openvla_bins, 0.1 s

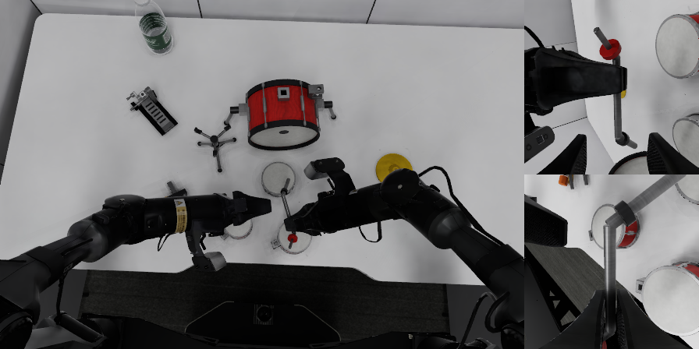R 57 87 744, -70 26 66, 66 -12 74, 6. L -8 59 723, 89 -4 45, -44 20 88, 39. Camera 864, 0 -27 -96

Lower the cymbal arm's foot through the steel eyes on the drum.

128 128 128 128 128 128 0 128 128 128 128 128 128 97
